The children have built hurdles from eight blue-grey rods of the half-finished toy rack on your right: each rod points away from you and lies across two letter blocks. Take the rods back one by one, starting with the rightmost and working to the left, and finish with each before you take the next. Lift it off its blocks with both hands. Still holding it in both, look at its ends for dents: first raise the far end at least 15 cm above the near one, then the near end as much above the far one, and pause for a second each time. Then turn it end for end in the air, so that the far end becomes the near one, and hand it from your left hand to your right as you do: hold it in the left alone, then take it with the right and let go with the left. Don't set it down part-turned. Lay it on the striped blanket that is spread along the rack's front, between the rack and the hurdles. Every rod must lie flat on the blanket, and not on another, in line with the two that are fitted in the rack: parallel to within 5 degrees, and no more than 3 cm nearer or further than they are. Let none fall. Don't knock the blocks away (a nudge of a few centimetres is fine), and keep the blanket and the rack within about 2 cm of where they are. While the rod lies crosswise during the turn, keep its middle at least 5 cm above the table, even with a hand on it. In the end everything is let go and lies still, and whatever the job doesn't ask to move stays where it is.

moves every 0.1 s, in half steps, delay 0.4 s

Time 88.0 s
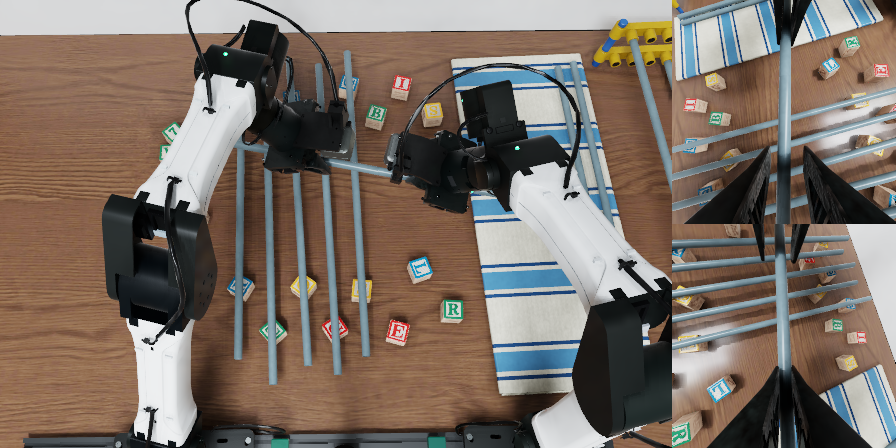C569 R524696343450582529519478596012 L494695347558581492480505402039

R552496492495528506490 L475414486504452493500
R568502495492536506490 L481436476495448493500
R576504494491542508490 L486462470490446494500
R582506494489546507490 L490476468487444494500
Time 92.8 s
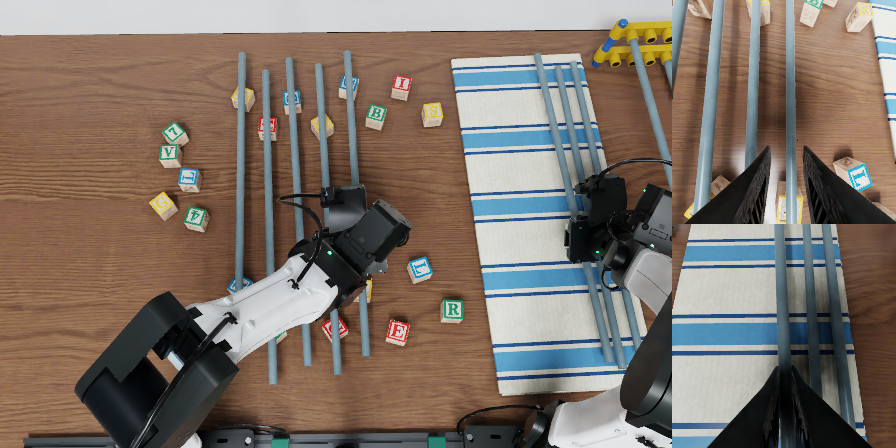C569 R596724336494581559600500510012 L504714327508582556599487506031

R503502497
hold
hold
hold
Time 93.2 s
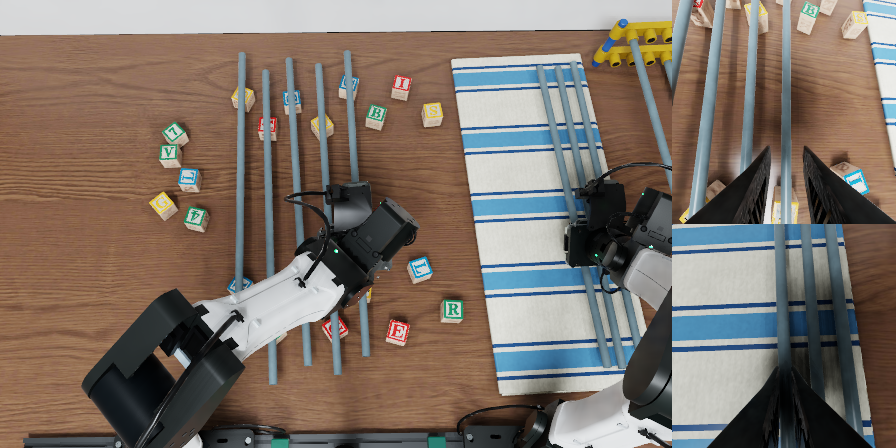C569 R597727335496583556600501507012 L505713328506581558599488506031

hold
R498500499500500500514
R498500499500500500506
hold
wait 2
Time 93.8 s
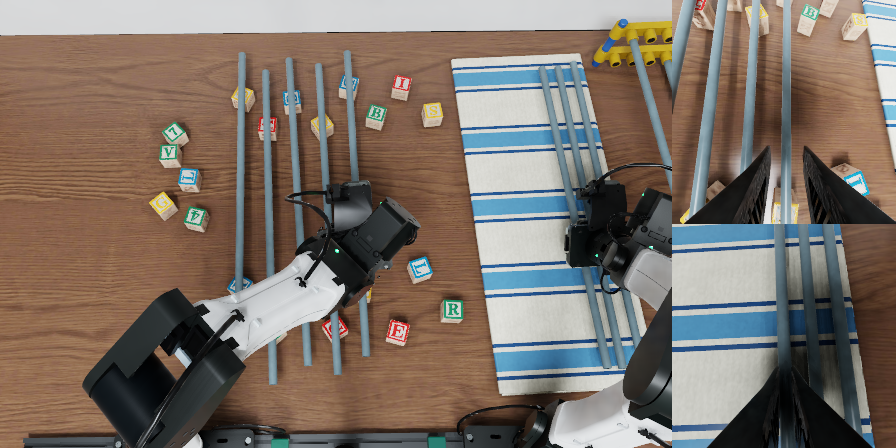C569 R597727334496583556600501506013 L505713328506581559599488506031

hold
hold
R502486504504500498500
R505474510508500497500
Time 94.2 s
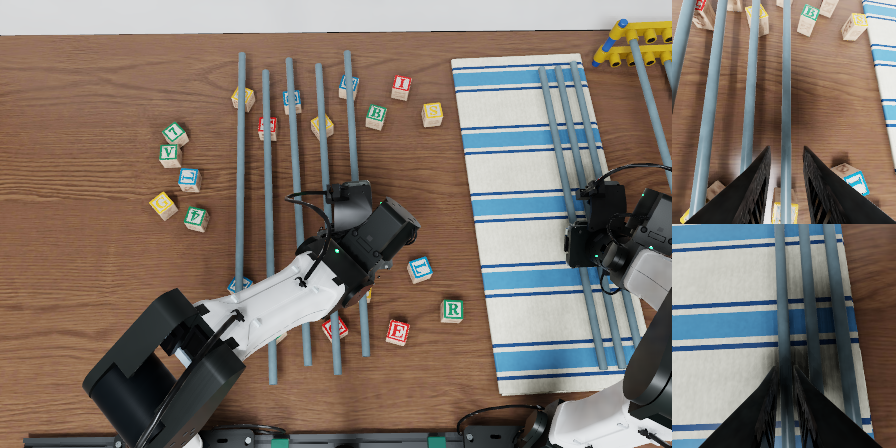C569 R597727334496583555600501506017 L505713328506581559599488506031

R507452516514500493500
R509430521519500490500
R489416525516500493500
R467416527510500498500
R465428528507500501500
R455428546509498502500
R446428554508500506500
R432430558505500510500
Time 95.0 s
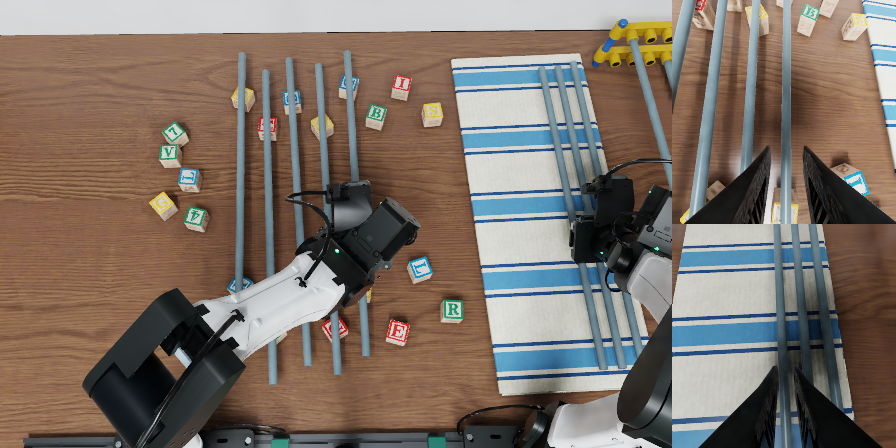C569 R595720334497582558600499506017 L505713328506581559599488506031

R451436551508502506500
R450442549509502508513
R440448549505502510513
R423448553504500514507
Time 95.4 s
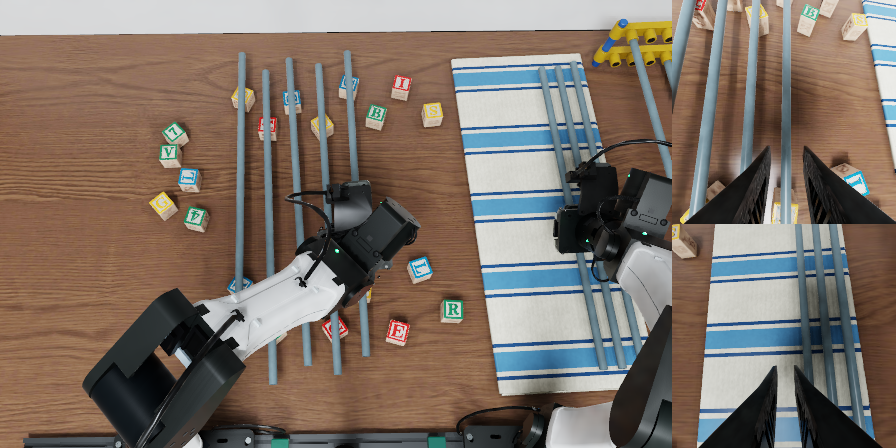C569 R586715338492583555600504508017 L505713328506581559599488506031

R444454547504502511500
R442466543500504513500
R432474542498502514500
R416470549499500517500
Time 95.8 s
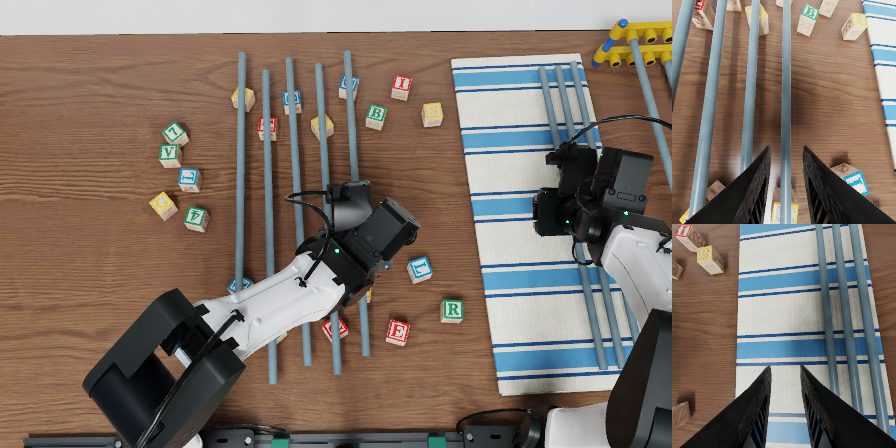C569 R576710343488583555599510508030 L505713328506581558599488506031

R438472542500500513500
R438472542498502514500
R427474543499500517500
R409474548499498520500
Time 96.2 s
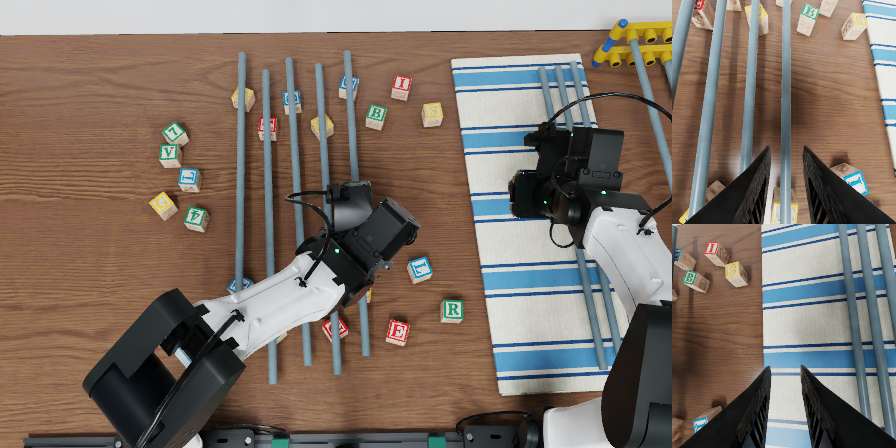C569 R566708347482584552598517507030 L505713328506581558599488506031

R431476538500498516500
R429478537499498517500
R419478539497498519500
R401478545497496521500
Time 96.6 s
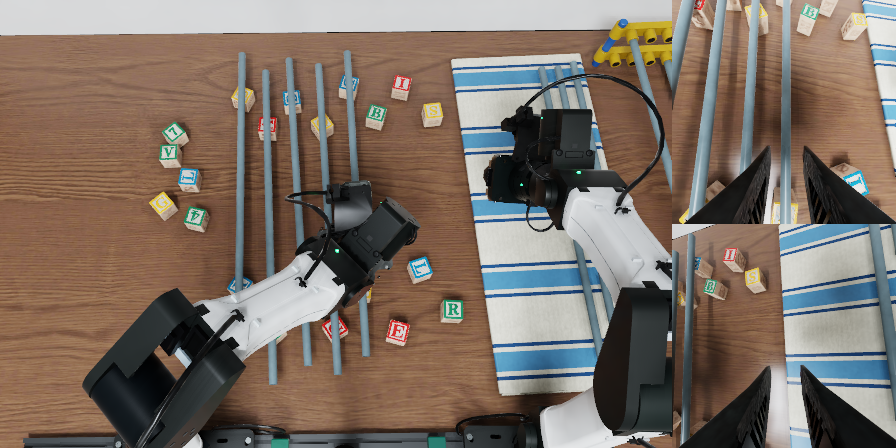C569 R556707352477584549597523506030 L505713328506581558599488506031

R420478535499496517500
R423480532497498519500
R418482535497498519500
R400484540496496520500
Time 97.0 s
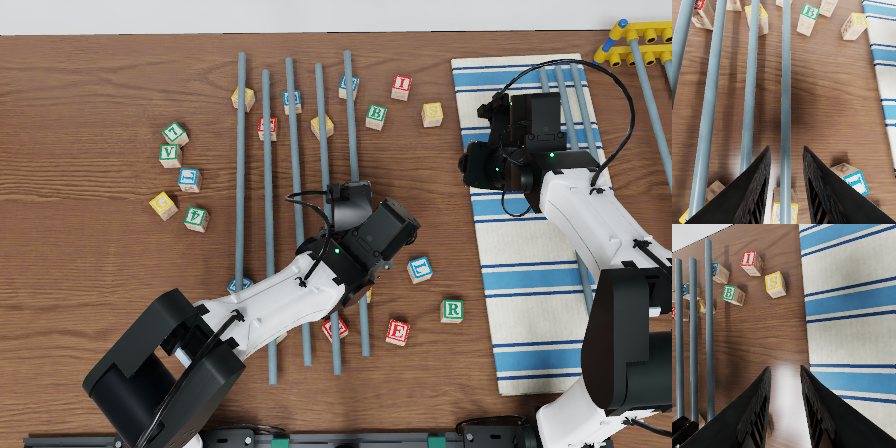C569 R546707356471584546595530505030 L505713328506581558599488506031

R419484530497496519500
R420488529497498519500
R416490531499498517500
R404492536499496517500
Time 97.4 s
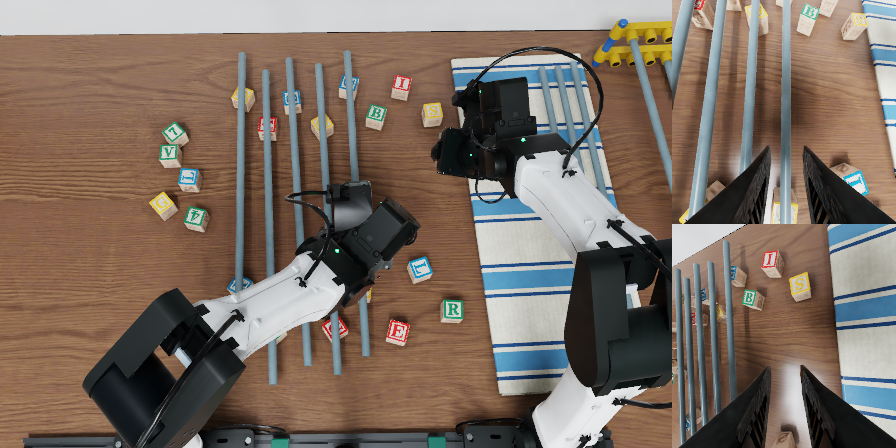C569 R535708360466583544593537504030 L505713328506581558599488506031

R417490529500496516500
R430490527501496514500
R438490526502498513500
R440492525504496511500
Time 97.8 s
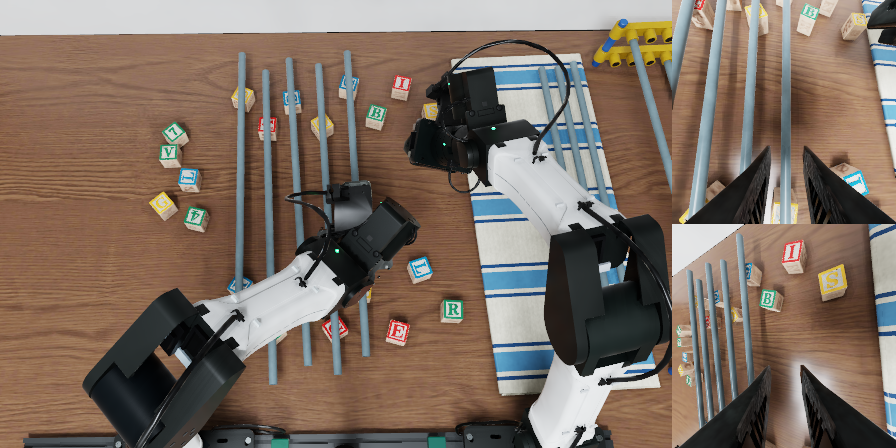C569 R524710363461583540591542502030 L505713328506581558599488506031

R443492520503496508500
R449490520503496508500
R455486519505496507500
R463484518506496505500
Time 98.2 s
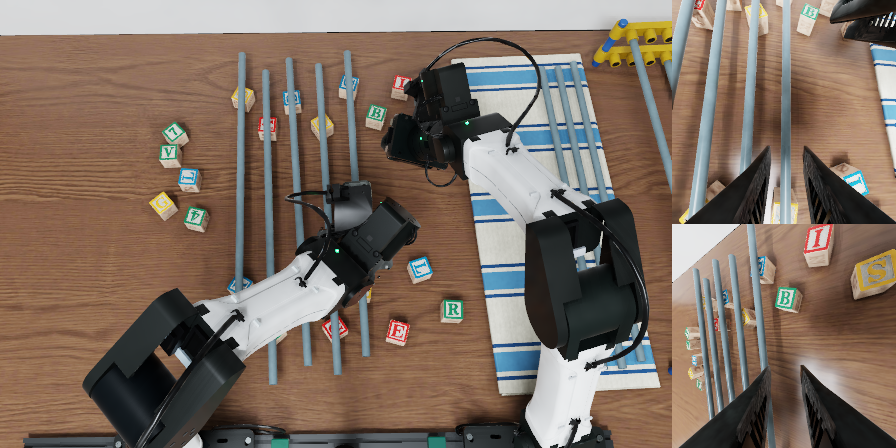C569 R517712366458582539589546501030 L505713328506581558599488506031

R464486517506496505500
R464490517506496505500
R463494516506496505500
R464494514507494504500
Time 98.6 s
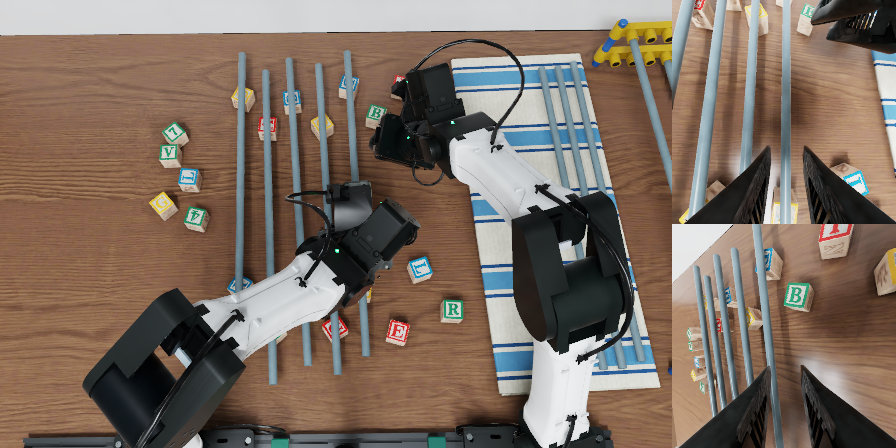C569 R513713366457582538588547500030 L505713328506581558599488506031

R470490514507496504500
R473488513506496502500
R477488512506496502500
R478488513504496501500
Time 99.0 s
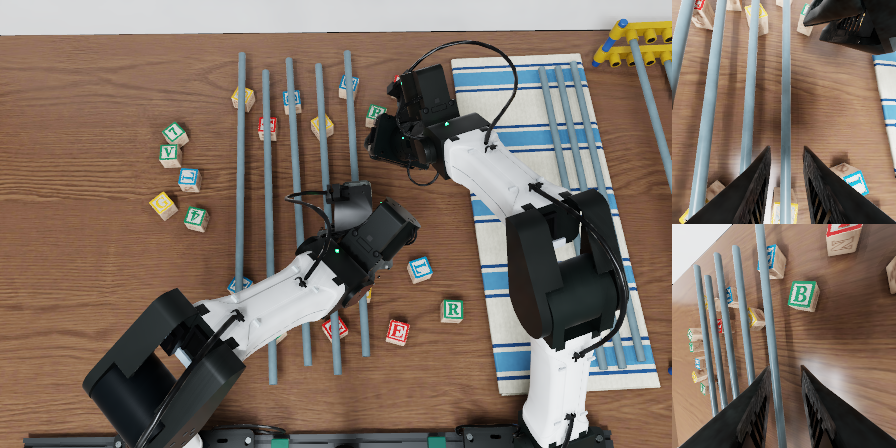C569 R511715367456581538588548500030 L505713328506581558599488506031

R480486512506496502500
R478486513506496502500
R482488508
R488490508
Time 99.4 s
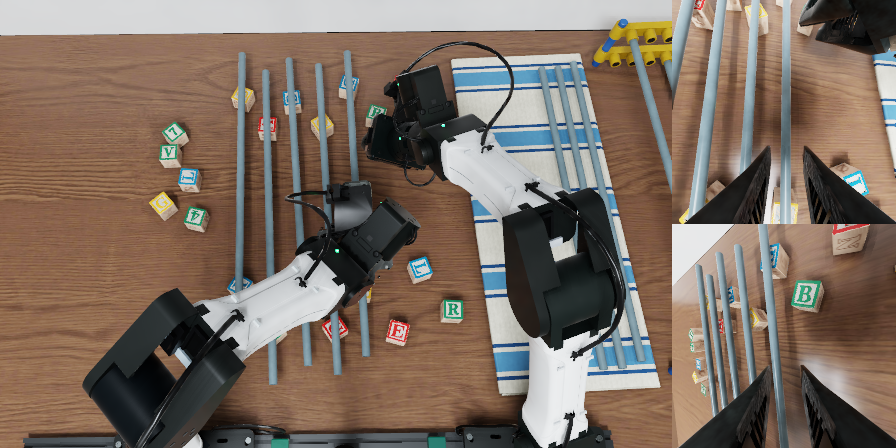C569 R511715367455581539588548500030 L505713328506581558599488506031

R495494503
hold
hold
hold
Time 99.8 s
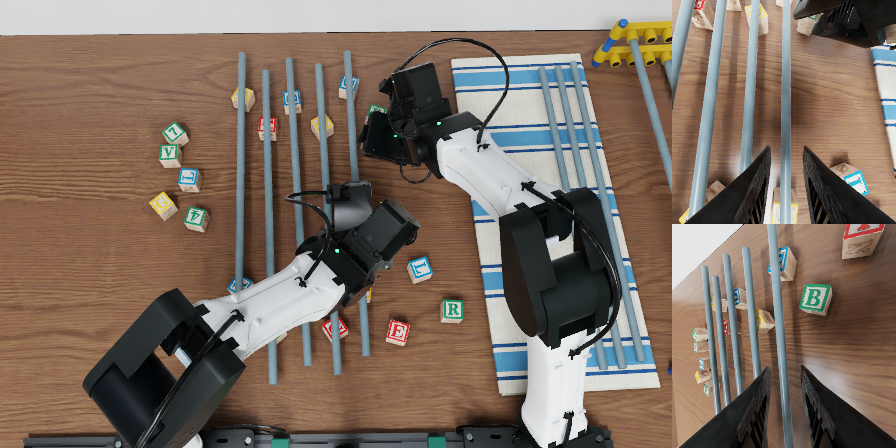C569 R508713368454580540587549503030 L505713328506581558599488506031

R497504503 L499504502
R496506505 L500506503
R491516508 L499514510
R487524510 L498522514
R483530514 L496528517
R484532513 L494528519
R487526512 L493526518
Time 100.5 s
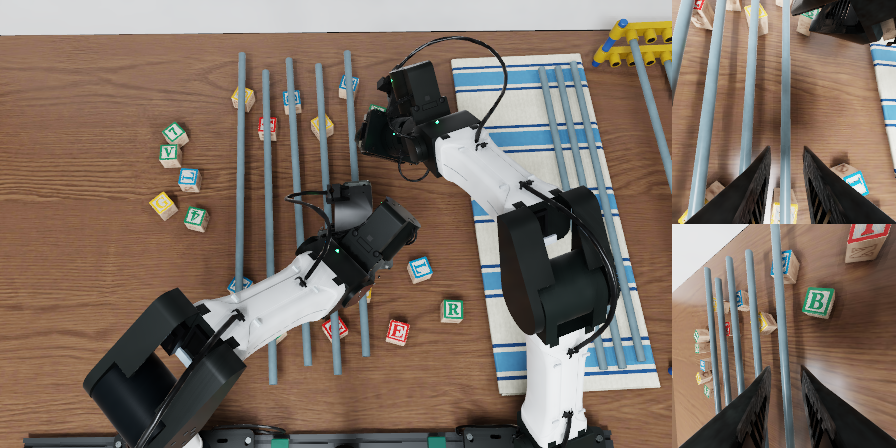C569 R508714369454579540587549503030 L505714328507581559599487506031

R492516509 L489520517
R495512509 L489514517
R495510509 L489512517
R494512510 L491512516
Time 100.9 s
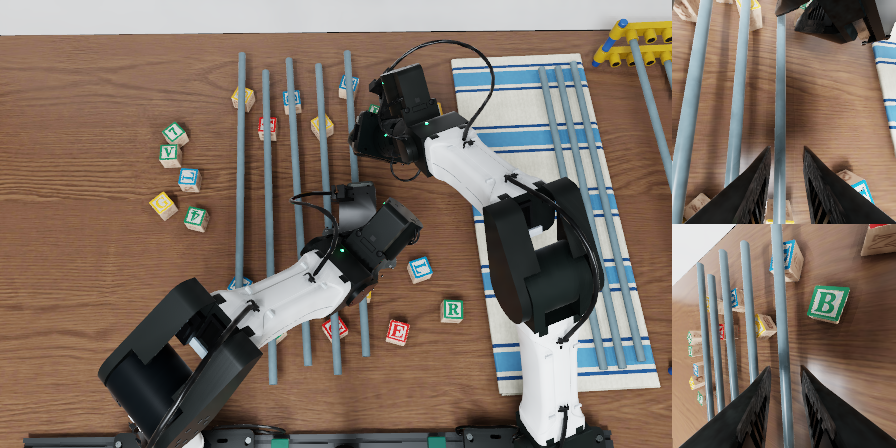C569 R505720371453579539587549504030 L507718330508581558599487506031

R494514508 L490512518
R496510505 L490510515
R498508506 L490508515
R498508506 L490508515
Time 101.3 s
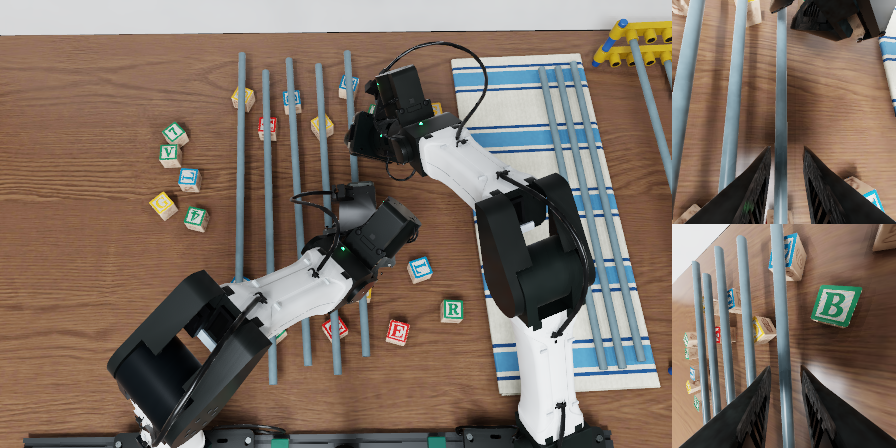C569 R503721373453579539587550504030 L507720331507581558599487506031

R498506506 L491506513
R500506503 L490504512
L490500512
L490500512
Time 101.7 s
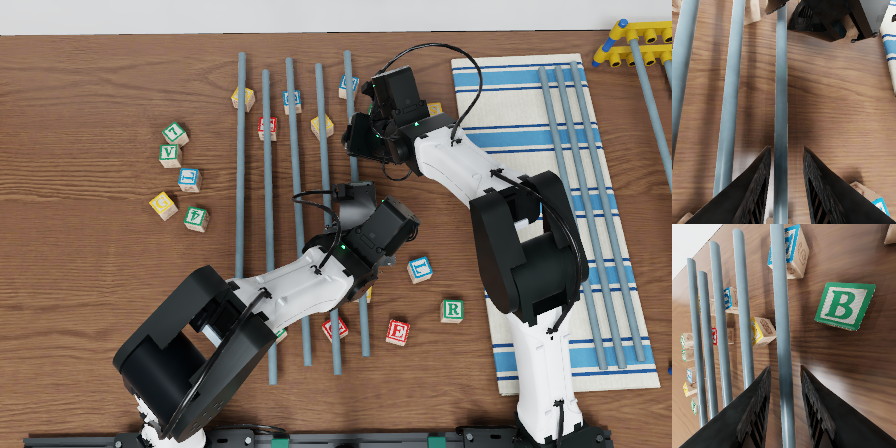C569 R502723373453579539587550504030 L507721332507581558599487505031

L490500512
L491500511
L492502506
L495502503
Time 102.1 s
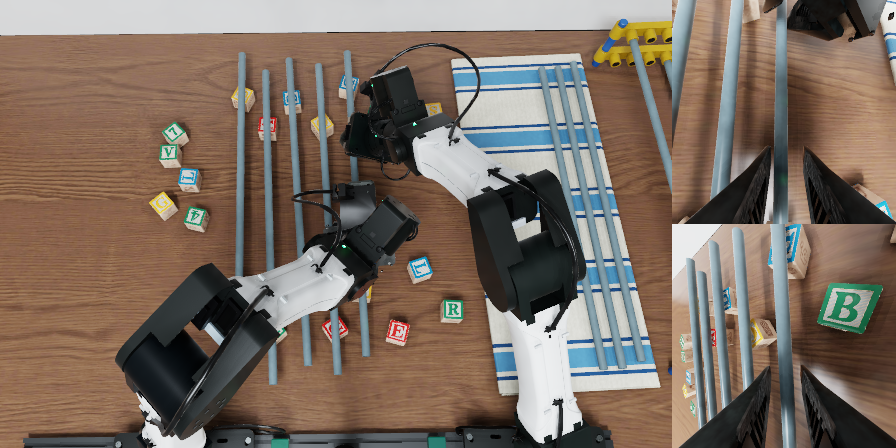C569 R502723374453579539587550504030 L507722332507581558599487505031

hold
hold
hold
hold
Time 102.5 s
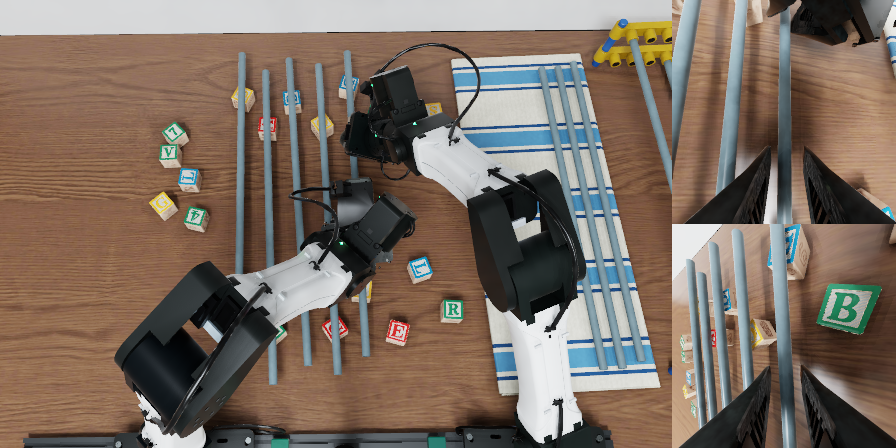C569 R502723374453579539587550504030 L506722333507581558599487506031

R501500498500500500469 L498502499498500499469
R501500498500500500469 L498502499498500499469
R501500498500500500489 L498502499498500499489
R500500497500500500488 L500502497498500499489
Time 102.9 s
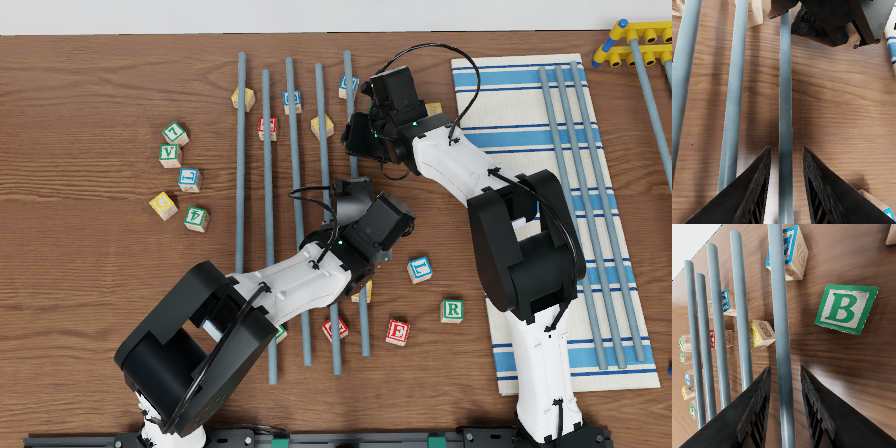C569 R502724374453579540587549503030 L506722334507581558599488506031

R500500497499500502489 L501502498498500499489
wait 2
R500490497 L500492497
R501480498 L500480497
R501448498503500500490 L500454497503500500490
R503416497507502501490 L500428497508502499490
R502376494520502501490 L501404496520504498490
R504338495533504502490 L500386497534504500490
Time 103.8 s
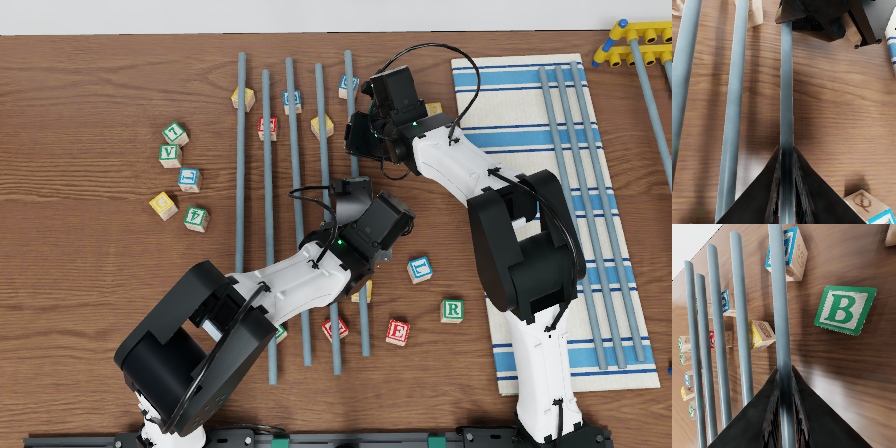C569 R502724374454579540587549503012 L505722334507581558599488506012

R506318490543506502490 L495380496544504501490
R505324478544506501490 L493388489546504502490
R503350471541504501490 L492408485540504503490
R505372470536504501490 L493422484537504503490
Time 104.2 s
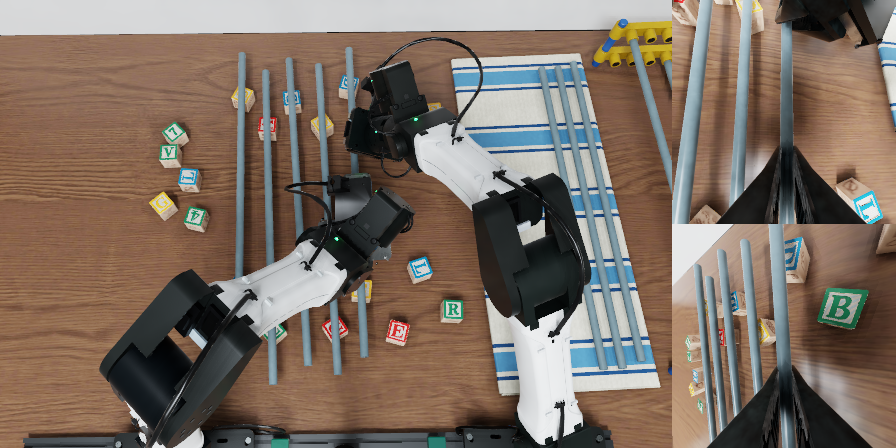C569 R503713374455578544587549504012 L505713333509579561599487503012

R503404471527504499490 L495442485527502502490
R502428473518502500490 L495456485521502503490
R501454477513500500490 L496472486514500502490
R498468480507498501490 L498482487509500502490
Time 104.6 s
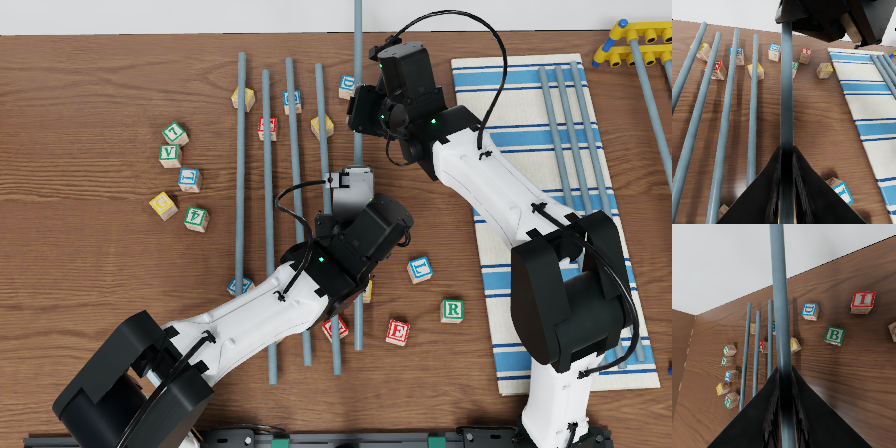C569 R504690373457565562587547512012 L505698333511563576599487497012

R498476480 L498484487506500502490
R498476480 L498484487506500502490
R498476480 L498484487506500502490
R498476480 L498484487506500502490
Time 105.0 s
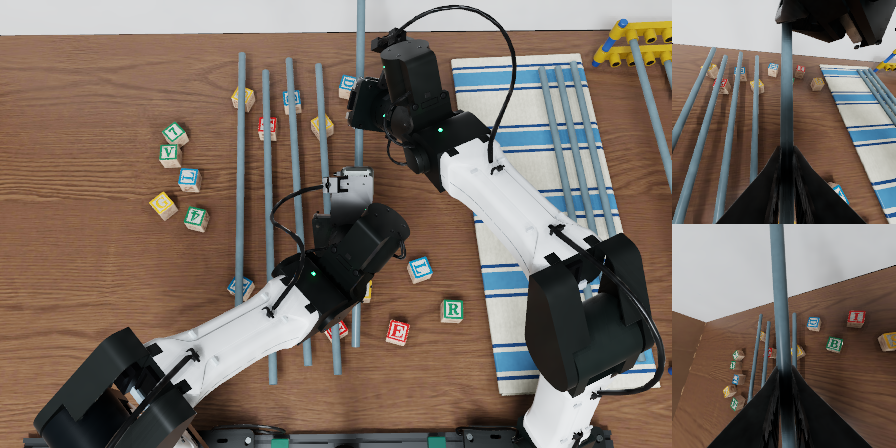C569 R504683372457561566588546514012 L504695333512558580599487495012

R497480485 L498486490
R498488490 L497494495
R498498493 L497500497
R498504496 L497504497
R498504496 L498504499
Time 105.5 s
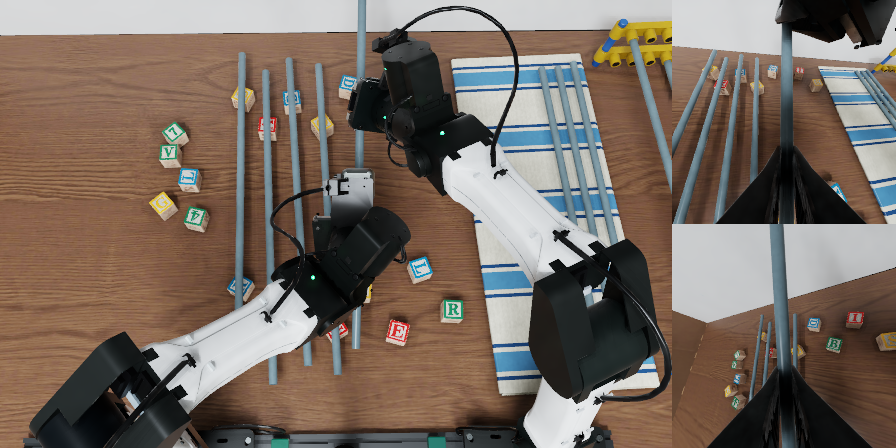C569 R504681371457560568588546515012 L505693332512556582599487495012

R500504497 L497504500
R498502499
hold
hold
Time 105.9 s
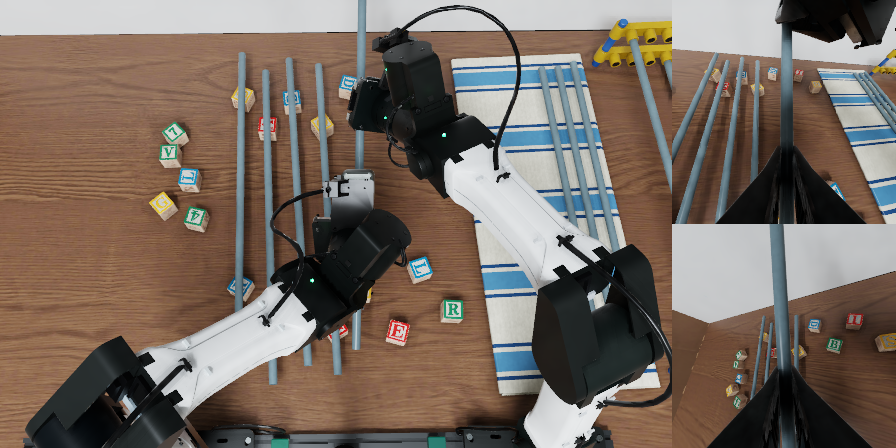C569 R504680370457560568588546515012 L505692331512556582599487495012

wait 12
R500502500497500500490 L501500498497500500490
R500504500493502502490 L500498497494502500490
R500512503483504501490 L498490496483504501490
R501514508479504503490 L503482497477506499490
R501514517472506505490 L503472505470504495490
R500520521467508508490 L505466507462504492490
R503524521464508509490 L506466508459506489490
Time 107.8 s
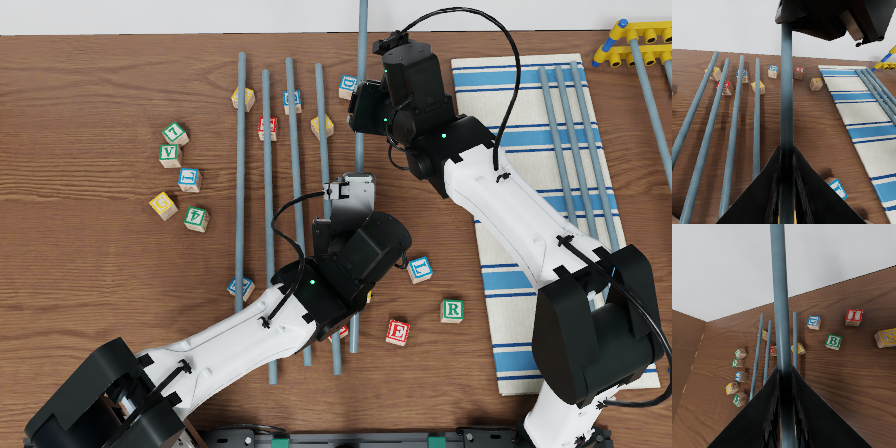C569 R505682368458564565588546512012 L504693329511560579599491493012

R505530522462510507490 L510468513458504488490
R509534521462510507490 L513472516455504488490
R507534519462512507490 L511472518455504488490
R508532518462512507490 L513474519457502489490
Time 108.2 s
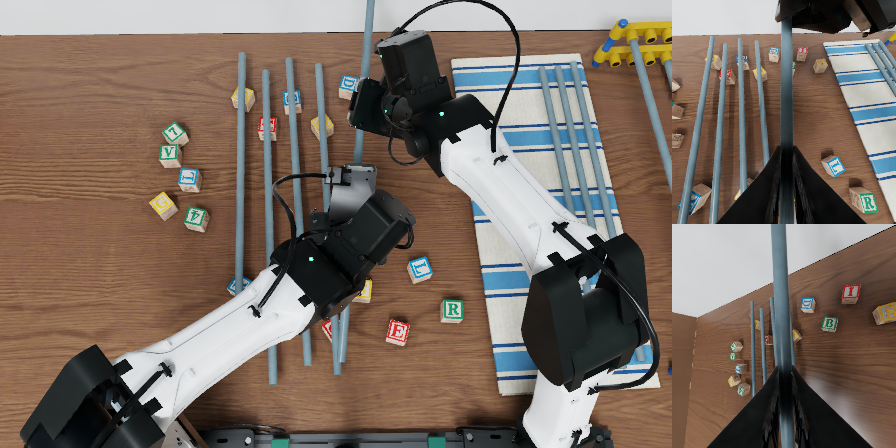C569 R504686367459575552588548499012 L502689327510575565599495491012

R507530516464512506490 L513472522458502488490
R508526518469512505490 L515478523462500489490
R506524518472512505490 L515482523466498487490
R506518518482510503490 L515488523476496488490
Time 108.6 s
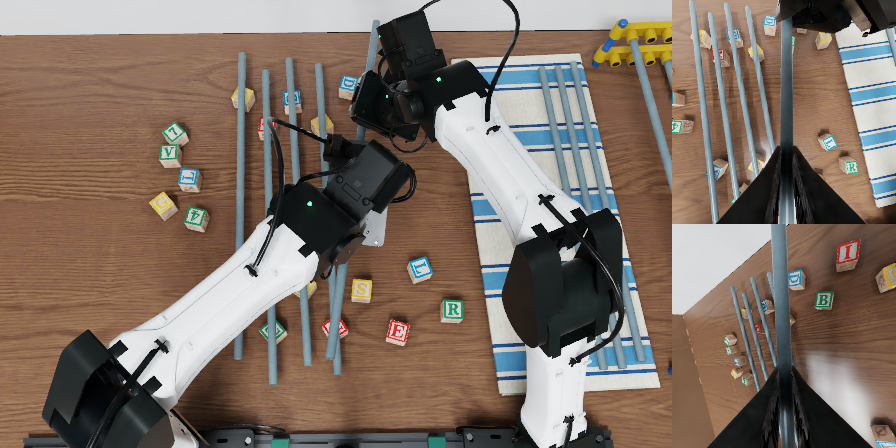C569 R505692366459586532586548482012 L501684327510590543599495488012

R503514521489510504490 L514492520482494487490
R506508521497508503490 L517496517489492488490
R505506522500506503490 L517498514493490486490
R504506520 L517500514496490486490
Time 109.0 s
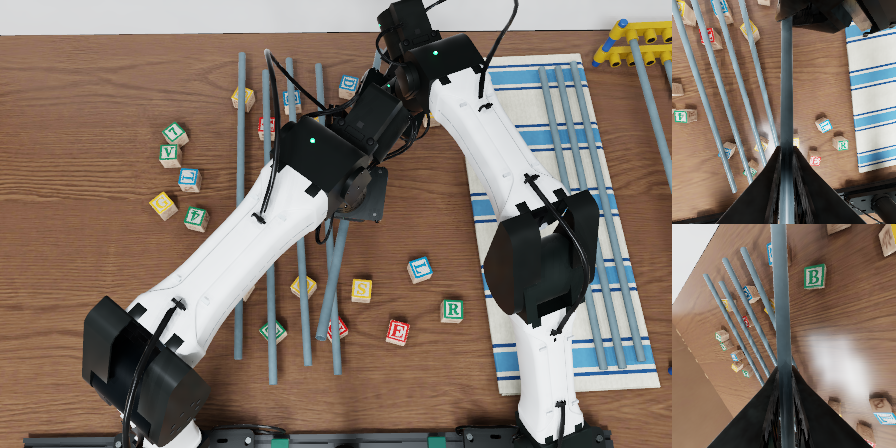C569 R506696365459590517585544470012 L501681328510597524599494485012

R503504521 L515500513496488486490
R503506521 L515500513496488486490
R502504520 L515500513495488488490
R503502515 L515500507496490489490
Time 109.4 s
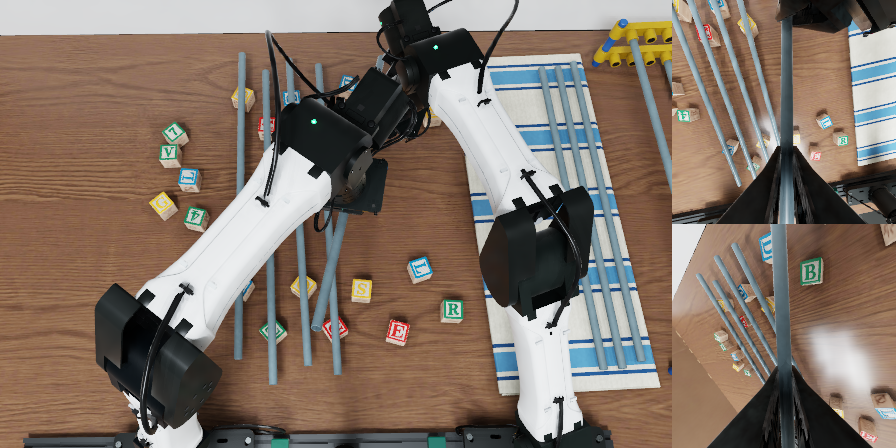C569 R506696365459590515584544468012 L501680328509597522599494484012

R501500511 L513496503498492490490
R499496507 L508496499498494493490
R499498504 L506496500500496494490
R499498504 L504498498
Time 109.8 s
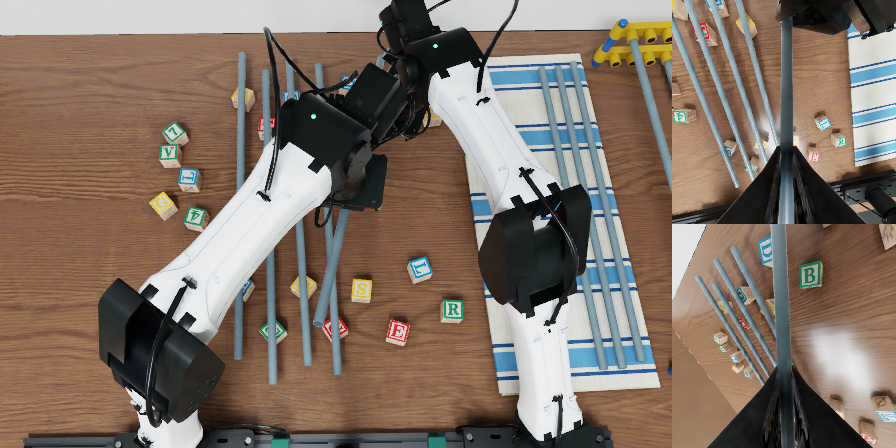C569 R507697367459590516584544468012 L501681330511597520599491486012

hold
L503500497
L501500496
R500502500499504502514 L501500496
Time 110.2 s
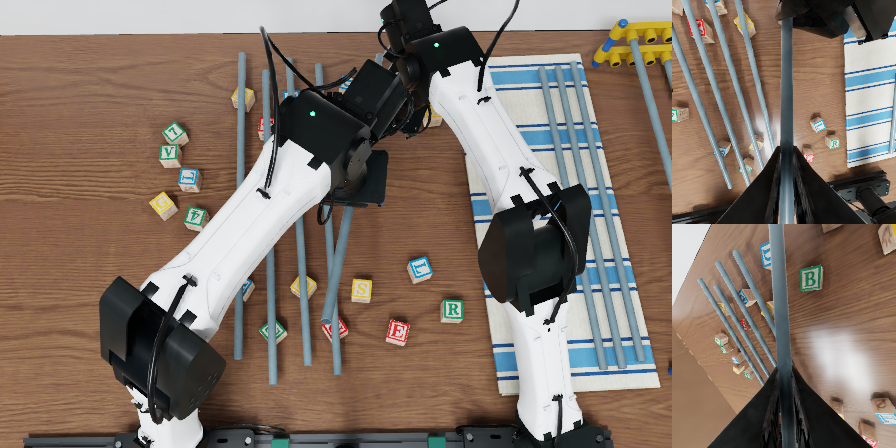C569 R507697367459590516584544468012 L502680330513597520599489489012

R500502500499502502513 L501500496
R501502498498500499509 L500500494
R507506498502496494500 L491502492499506507490
R507506501504494493500 L491502492501508508490
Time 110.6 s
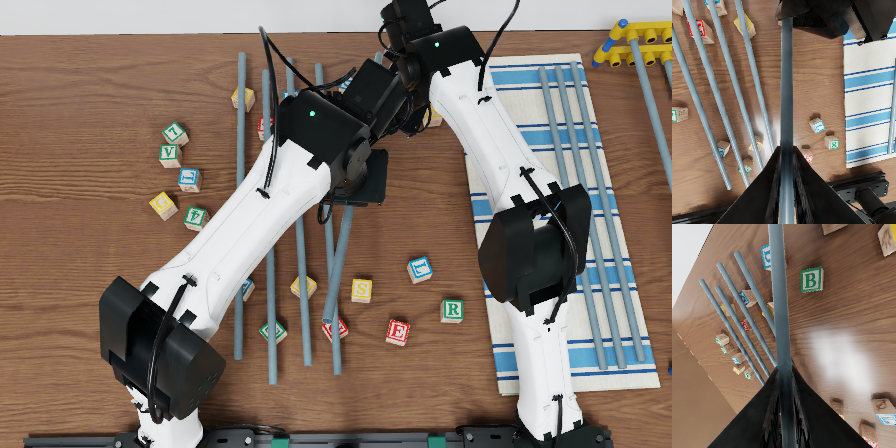C569 R507697368458589517583545467014 L502680331514597521599487491012

R507506501504494493500 L492502494501508508490
R511496499504494493516 L491502495501506508490
R514484499502496494516 L493500499500504506490
R524464494508490494508 L496500502
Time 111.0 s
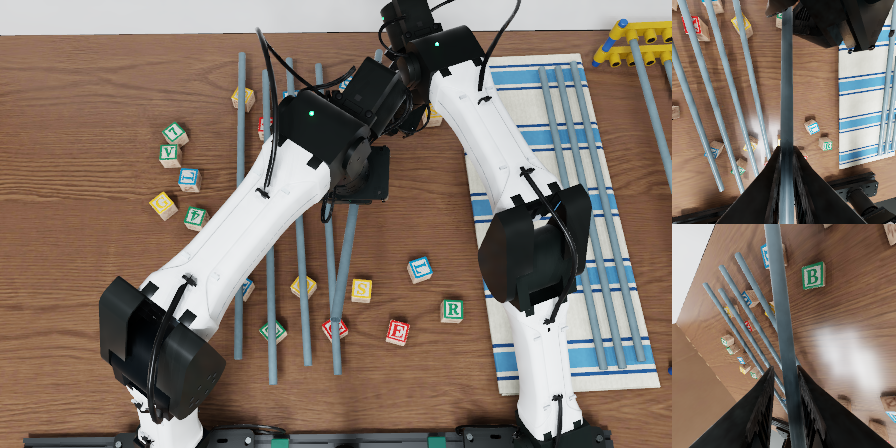C569 R506696367457589516581546463024 L504680331516596521599485493012

R533450492512486492500
R543442484519474490500 L493502505506512502490
R552422489532464490500 L489506504509524502490
R560412485538458490500 L485510503513534503490
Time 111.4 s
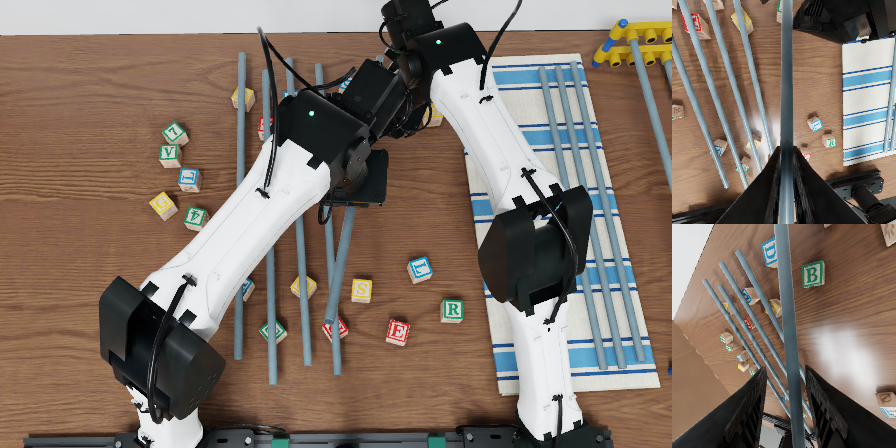C569 R506694366457589515582545466039 L503680330515597519599487490012

R562418474539454488500 L479502500514540502490
R561440465533452486500 L475490505520546498490
R560460464531452485500 L476488506521550497490
R557472464530452486500 L479492506521552494490
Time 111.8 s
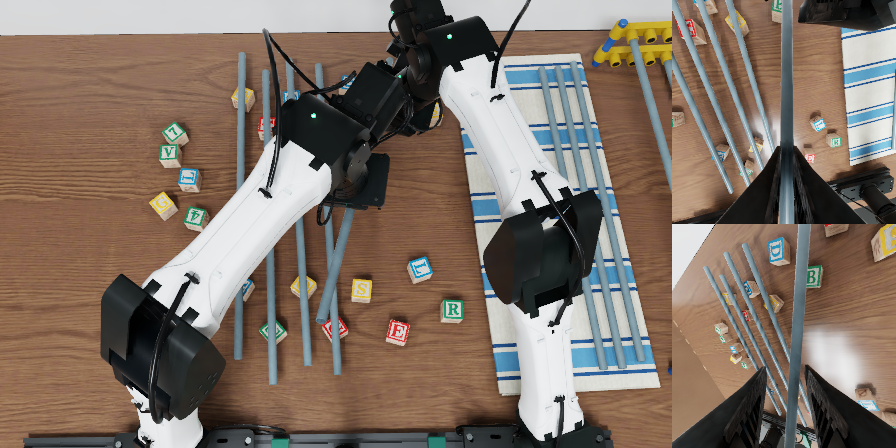C569 R511687365458589517588545483039 L503684330515597519597489480012

R554474465530454486500 L482496503519554493490
R550474463532454488500 L483498504519554493490
R545476462530454489500 L486498504519556493490
R541482461530454489500 L489496507519556490490
